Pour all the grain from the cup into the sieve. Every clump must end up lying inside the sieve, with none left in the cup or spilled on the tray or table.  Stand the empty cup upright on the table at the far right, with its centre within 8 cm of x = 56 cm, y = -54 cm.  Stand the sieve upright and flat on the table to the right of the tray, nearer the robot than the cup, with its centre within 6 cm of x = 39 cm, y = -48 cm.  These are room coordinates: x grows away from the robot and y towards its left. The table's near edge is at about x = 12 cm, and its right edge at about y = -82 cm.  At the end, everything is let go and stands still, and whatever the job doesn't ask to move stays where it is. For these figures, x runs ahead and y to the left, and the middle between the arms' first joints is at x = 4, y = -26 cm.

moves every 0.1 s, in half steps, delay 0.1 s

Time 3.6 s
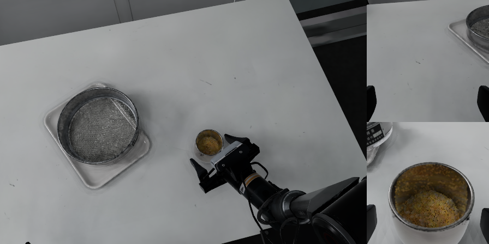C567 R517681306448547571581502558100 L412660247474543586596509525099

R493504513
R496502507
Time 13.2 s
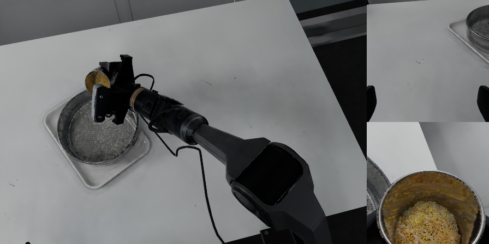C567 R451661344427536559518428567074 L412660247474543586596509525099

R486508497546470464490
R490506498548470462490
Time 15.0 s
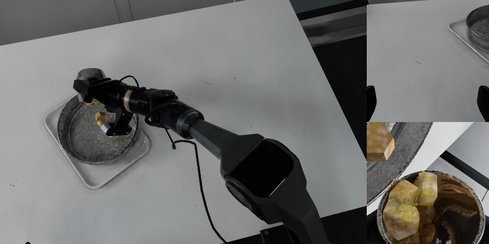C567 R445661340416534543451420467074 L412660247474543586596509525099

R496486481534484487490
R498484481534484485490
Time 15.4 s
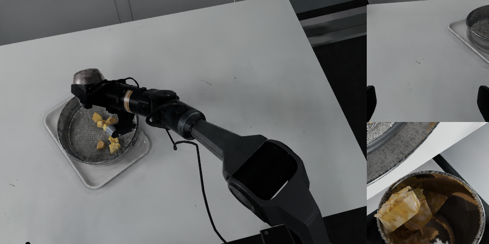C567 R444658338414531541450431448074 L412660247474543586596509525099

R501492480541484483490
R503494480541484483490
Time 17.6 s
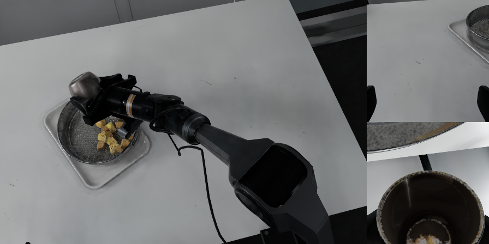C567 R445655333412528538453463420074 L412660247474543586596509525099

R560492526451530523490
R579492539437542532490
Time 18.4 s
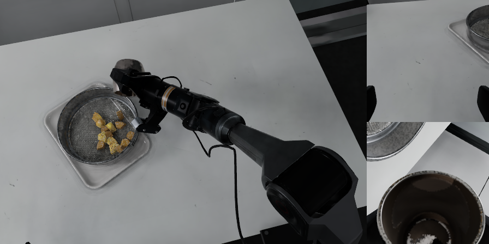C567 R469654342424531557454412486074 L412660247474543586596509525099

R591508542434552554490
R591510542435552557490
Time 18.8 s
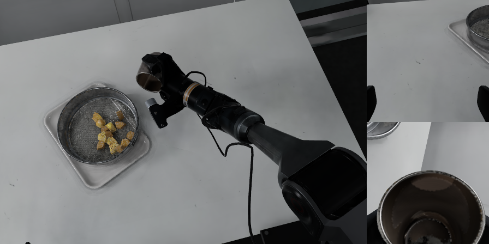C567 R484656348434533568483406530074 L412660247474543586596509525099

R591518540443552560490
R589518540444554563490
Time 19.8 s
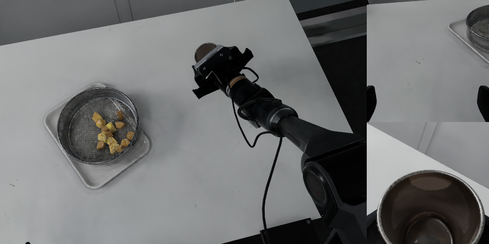C567 R519665361463542583583475550074 L412660247474543586596509525099

R577574529474536539490
R562574525486520523490
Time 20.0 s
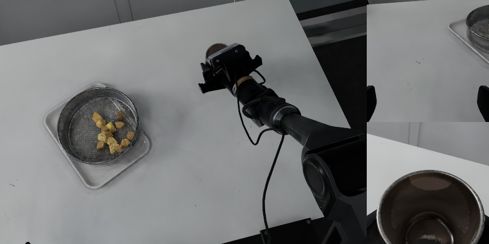C567 R525671363469546583591491540074 L412660247474543586596509525099

R547568519495510513490
R526554512
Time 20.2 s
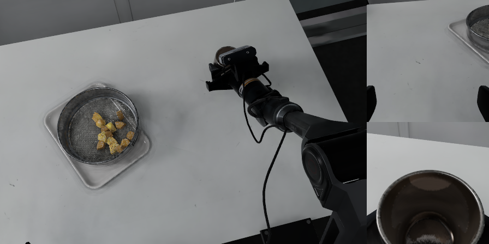C567 R531676365472548583594499533074 L412660247474543586596509525099

R513544507
R503530503
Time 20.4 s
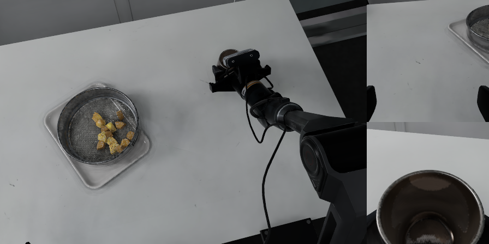C567 R532680366472548583595500532074 L412660247474543586596509525099

R501522502
R503514503
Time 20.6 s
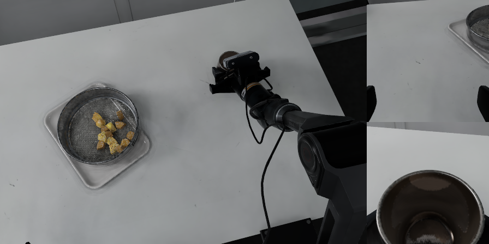C567 R532682366471547583595501532074 L412660247474543586596509525099

R503512503
R503510503
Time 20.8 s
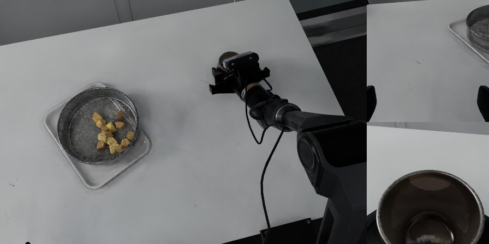C567 R532683366471547583595501532074 L412660247474543586596509525099

R503510503
R503508503
R503508503
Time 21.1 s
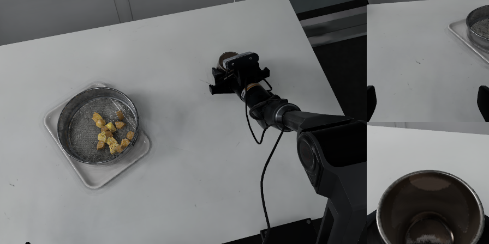C567 R532683366471547583595501532074 L412660247474543586596509525099

R504508501
R502506500
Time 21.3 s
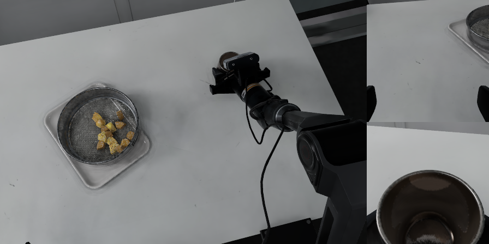C567 R533683366471547584595501532074 L412660247474543586596509525099

R500504500
R500504498
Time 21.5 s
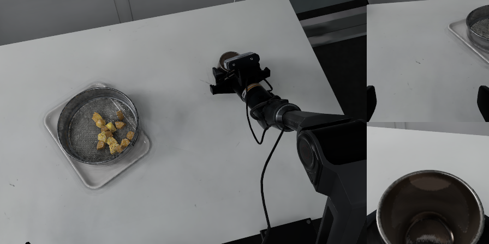C567 R533683367471546584595501533074 L412660247474543586596509525099

R500504498
R500504498
R500504498
hold
R500504500
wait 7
R500502500498500500526
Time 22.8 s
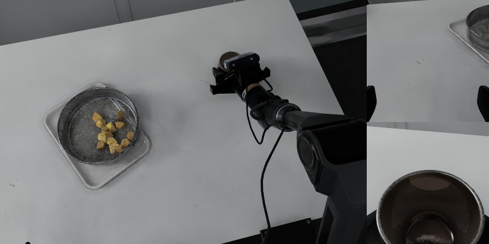C567 R533683367471546584594500533074 L412660247474543586596509525099

R500502500498500500526
R500502500498500500521
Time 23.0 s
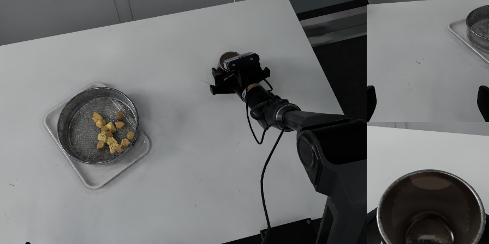C567 R533684366471547583594500533087 L412660247474543586596509525099

R500494502
R500492502
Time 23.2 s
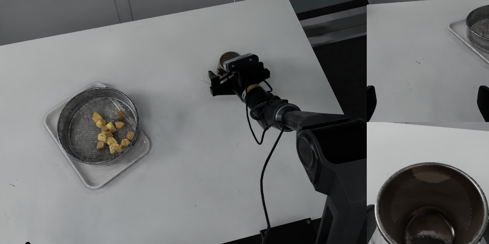C567 R533685366471548583594500533098 L412660247474543586596509525099

R500492502
R500492502
R501488496
R504482491
R510470476500504502500
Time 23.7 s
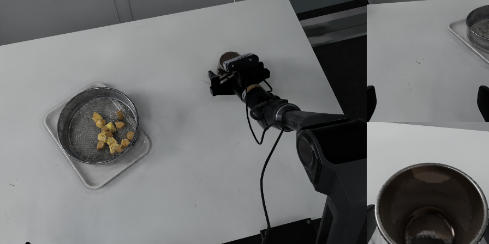C567 R533684366471548583594500533099 L412660247474543586596509525099

R514462460496506501500
R512452439487508501500
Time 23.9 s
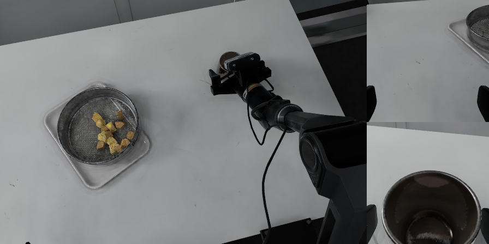C567 R533681365471547583594499533099 L412660247474543586596509525099

R508446424481510504500
R482446411472508504500
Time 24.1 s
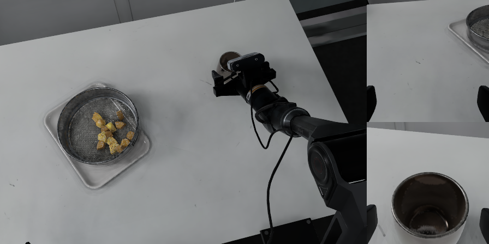C567 R535676360473549583595500531099 L412660247474543586596509525099

R457450404468504505500
R424464404465498502500
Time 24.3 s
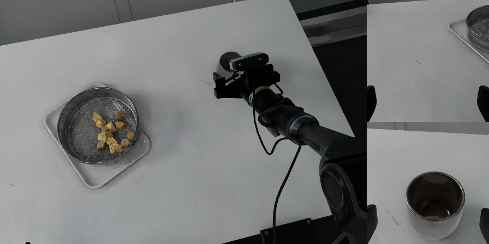C567 R534670354474554580596503529099 L412660247474543586596509525099

R401476405463496500500
R383490413462494495460
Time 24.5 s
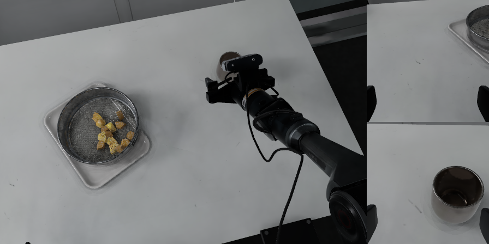C567 R527667347473561574596507529099 L412660247474543586596509525099

R373492421463494493460
R367496429463498491460
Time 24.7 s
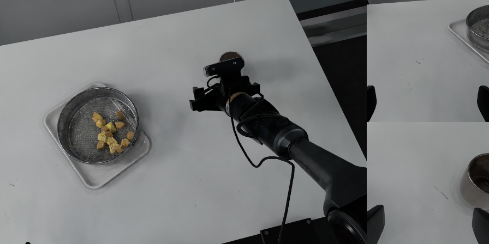C567 R517665340473569567595507531074 L412660247474543586596509525099

R366504431463500489471
R367520436464504485484
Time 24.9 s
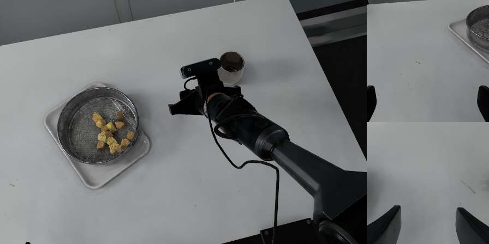C567 R505663335473575560594508532046 L412660247474543586596509525099

R369530436465506483500
R386534444469510482500
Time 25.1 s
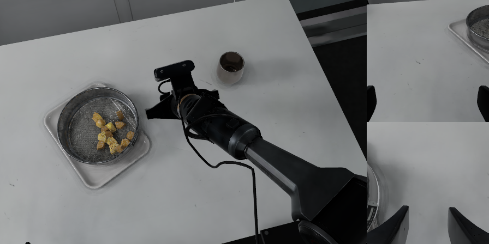C567 R493664330477581554595507531036 L412660247474543586596509525099

R401534450473510483500
R431528461480510487500
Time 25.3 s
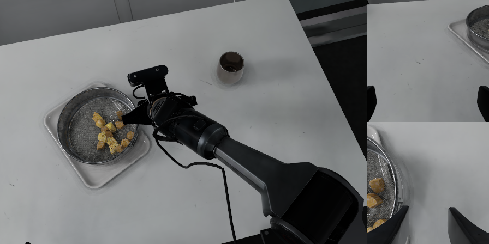C567 R482666326481586548595505529036 L412660247474543586596509525099

R455524471486508490500
R480518481491506494500
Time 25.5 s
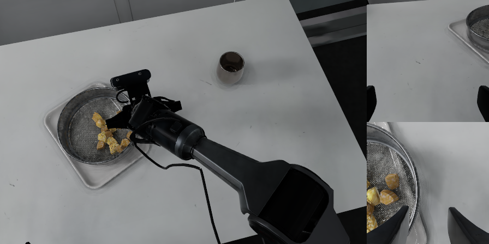C567 R476668324485588544596503527036 L412660247474543586596509525099

R493512486495504497500
R498508489
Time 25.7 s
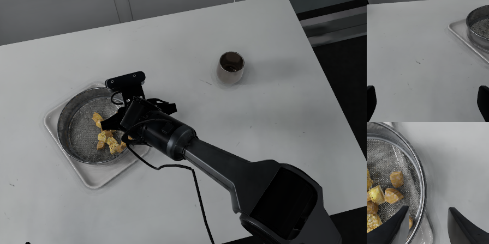C567 R475669323487589543597502526036 L412660247474543586596509525099

R498508491
R498508491
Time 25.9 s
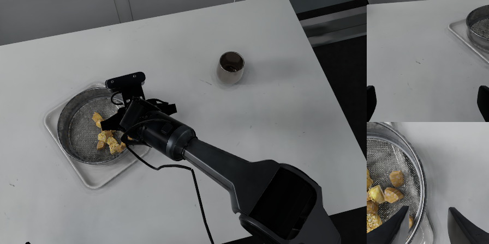C567 R475669323487589543597502525036 L412660247474543586596509525099

R498508491
R499506494
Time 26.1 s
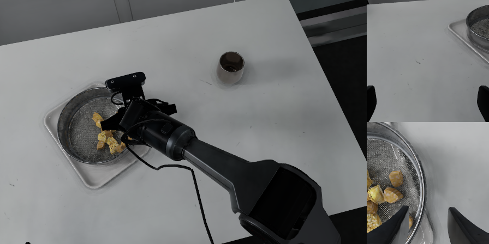C567 R475669323488590543597502525036 L412660247474543586596509525099

R499504496
R499502496
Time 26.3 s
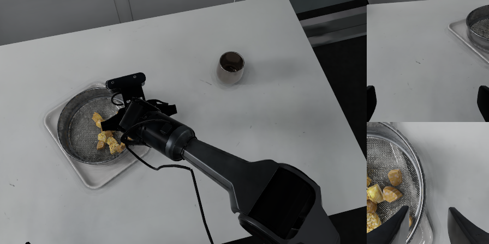C567 R475669323488590542597501525036 L412660247474543586596509525099

hold
hold
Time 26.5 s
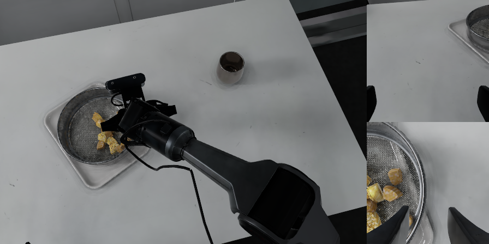C567 R475670322488590542597501525036 L412660247474543586596509525099

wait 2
R497504503
R495508505
R489518512
R486526517
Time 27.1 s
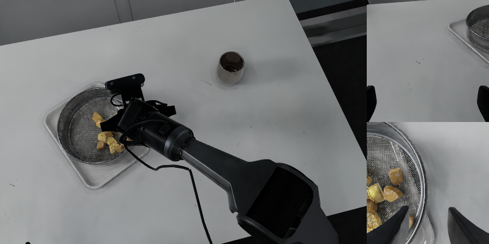C567 R474670323488590542597501525036 L412660247474543586596509525099

R484538523
R481546528
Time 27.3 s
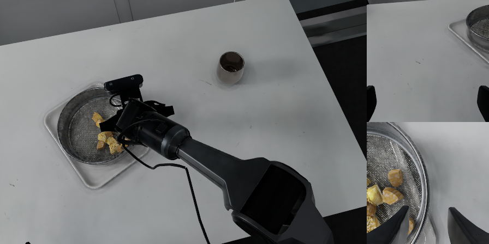C567 R473673323489590541597500525036 L412660247474543586596509525099

R484544531
R488538532
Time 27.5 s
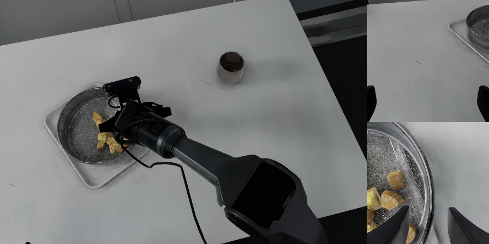C567 R472678324489591541597500525036 L412660247474543586596509525099

R494526527
R494516523
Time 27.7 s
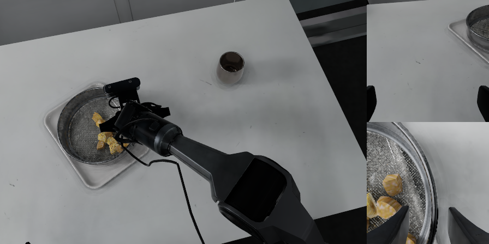C567 R471681326489591540597500525036 L412660247474543586596509525099

R496506518
R498500516
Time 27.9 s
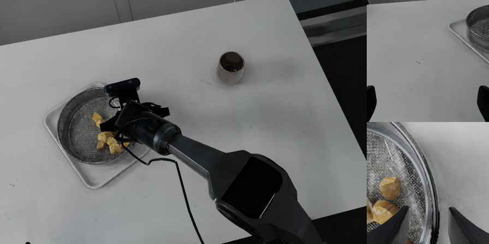C567 R470683327489591540597500525036 L412660247474543586596509525099

R499498514503500503464
R501496515503500503464
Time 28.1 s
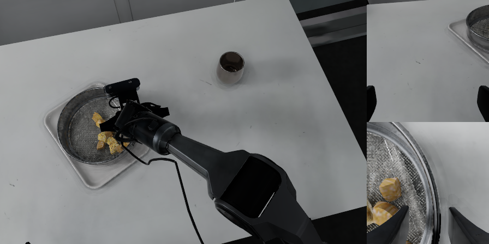C567 R470683327489591540597501525028 L412660247474543586596509525099

R501496515501500502480
R502498511501500502493
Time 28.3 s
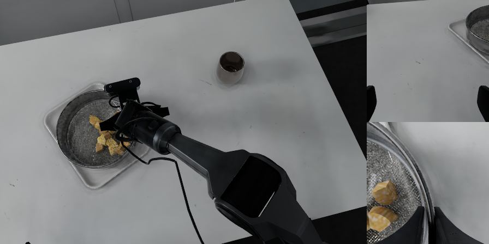C567 R470683327489591540597501524007 L412660247474543586596509525099

R502498511502498500493
R502498509502498500493
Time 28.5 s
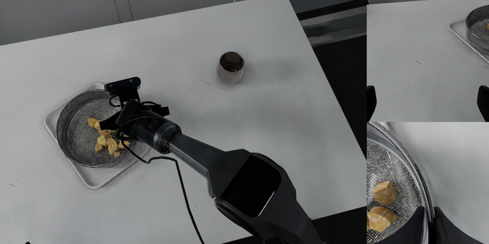C567 R470683328488591541597502524007 L412660247474543586596509525099

R501488504
R501478502
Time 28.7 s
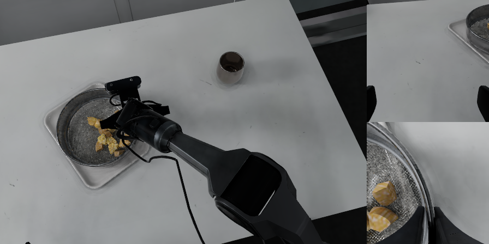C567 R470683328488590541597502524007 L412660247474543586596509525099

R500456500
R500434498
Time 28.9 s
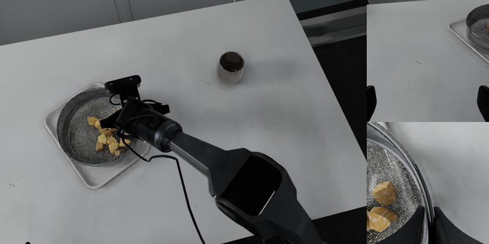C567 R470682329488590541597502525007 L412660247474543586596509525099

R500432498
R499434498
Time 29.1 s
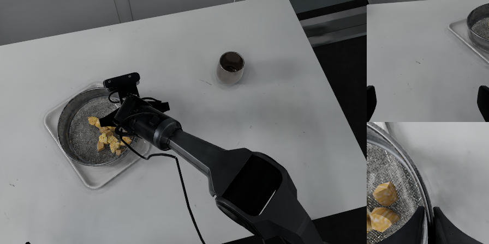C567 R471680329490591540597500525007 L412660247474543586596509525099

R494448499503502507494
R492458498503502507494
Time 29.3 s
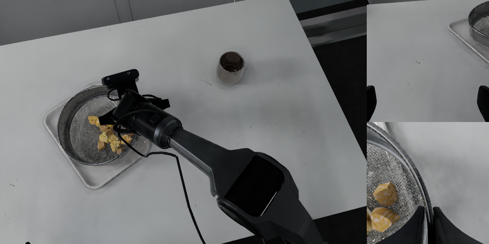C567 R471677329491591540596499526006 L412660247474543586596509525099

R492466498503502507494
R492468498503502507494
